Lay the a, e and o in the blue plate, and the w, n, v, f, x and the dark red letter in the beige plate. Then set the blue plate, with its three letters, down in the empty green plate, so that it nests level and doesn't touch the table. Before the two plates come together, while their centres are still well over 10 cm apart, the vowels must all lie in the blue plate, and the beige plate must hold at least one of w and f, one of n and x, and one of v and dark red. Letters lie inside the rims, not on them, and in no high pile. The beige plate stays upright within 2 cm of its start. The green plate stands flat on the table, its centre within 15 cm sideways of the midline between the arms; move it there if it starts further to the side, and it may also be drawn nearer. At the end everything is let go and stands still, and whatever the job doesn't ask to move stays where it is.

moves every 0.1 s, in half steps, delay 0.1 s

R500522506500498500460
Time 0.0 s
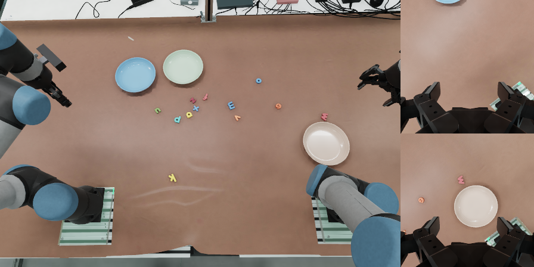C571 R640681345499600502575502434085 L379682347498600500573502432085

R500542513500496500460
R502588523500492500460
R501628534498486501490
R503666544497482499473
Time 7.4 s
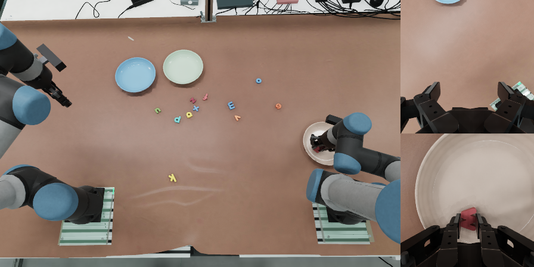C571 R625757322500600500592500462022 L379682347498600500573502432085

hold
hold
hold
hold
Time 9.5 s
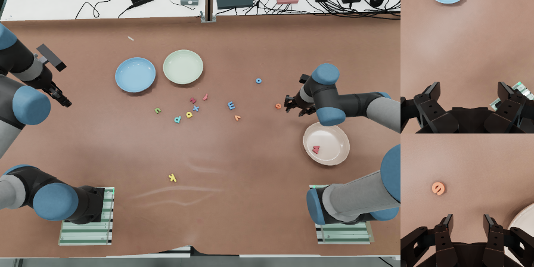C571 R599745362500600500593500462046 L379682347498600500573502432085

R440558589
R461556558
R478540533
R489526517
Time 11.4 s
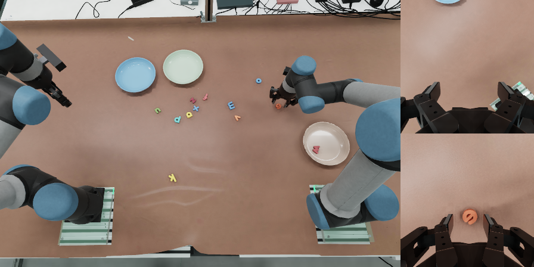C571 R590756376500600500592500462046 L379682347498600500573502432085

R502524495
R503516497
R503510497
R503506497
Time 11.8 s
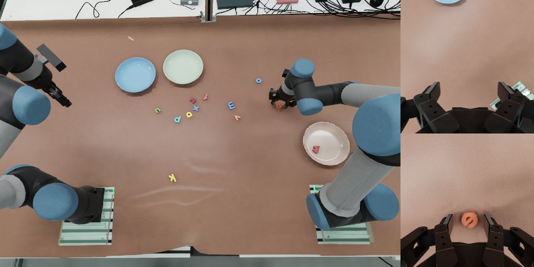C571 R590759375499600500592501462046 L379682347498600500573502432085

R503504497
R501502497499500498460
R501500497499500498460
R501498497499500498460
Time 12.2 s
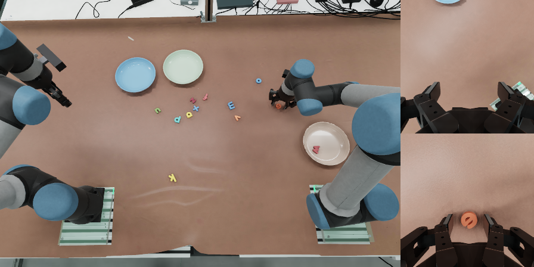C571 R590760375500600500592500461046 L379682347498600500573502432085

hold
R499498498500500500468
R498498501500500500477
R498498501500500500477
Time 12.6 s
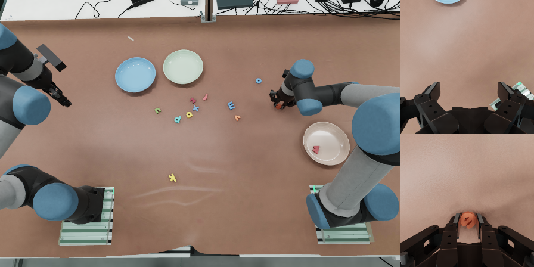C571 R590760375500600500592500461023 L379682347498600500573502432085

R498482501500500500477
R496466499
R475432502
R455400505
R406396510
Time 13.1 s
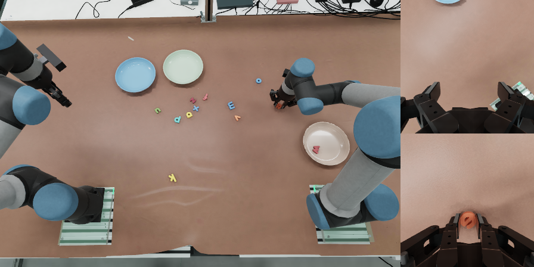C571 R589755375500600499592499461023 L379682347498600500573502432085

R362400512
R324426513
R299450513
R285470514
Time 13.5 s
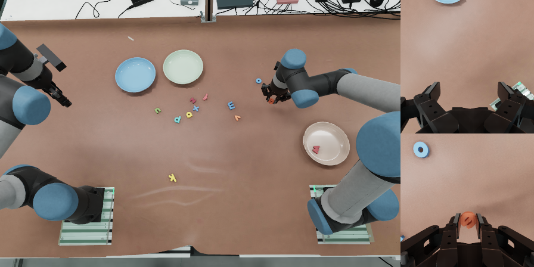C571 R575746376500600499592499461023 L379682347498600500573502432085

R278484512
R273492511
R271496512
R271498512
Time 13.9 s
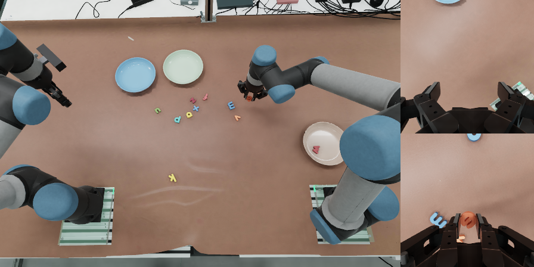C571 R546743378500600499592499461023 L379682347498600500573502432085

R271498512
R271498510
R271498510
R271500510
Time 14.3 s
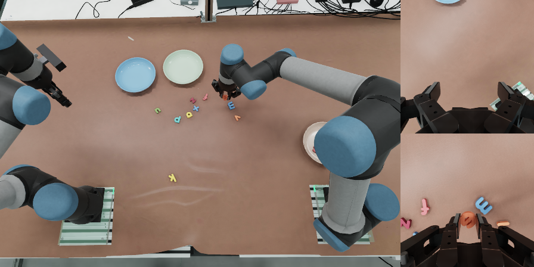C571 R519743379500600499592499461023 L379682347498600500573502432085

R271500510
R272504510
R272508510
R289532508
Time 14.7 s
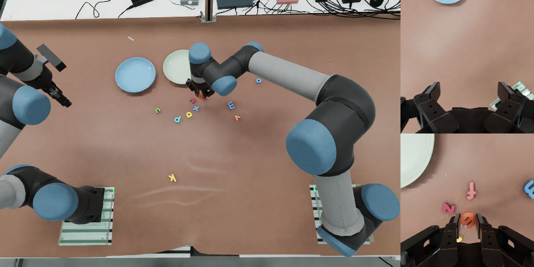C571 R492743381500600500592499461023 L379682347498600500573502432085

R305558507
R351580503
R392594502
R432582500
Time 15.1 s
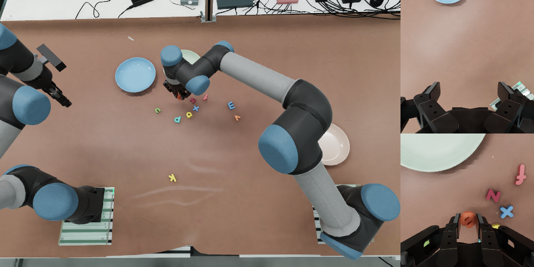C571 R470750382500600500592499461023 L379682347498600500573502432085

R461568499
R478544499
R487526500
R492514501
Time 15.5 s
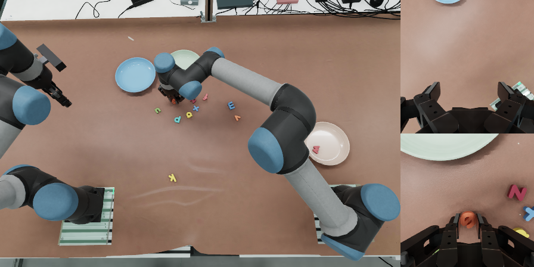C571 R466758382501600499592499461023 L379682347498600500573502432085

R494506500
R496502499
R496500499
R496500499
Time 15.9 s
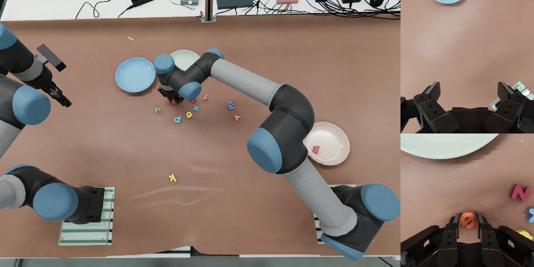C571 R466759382500600500592499461023 L379682347498600500573502432085

hold
hold
hold
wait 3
R501498502500500500514
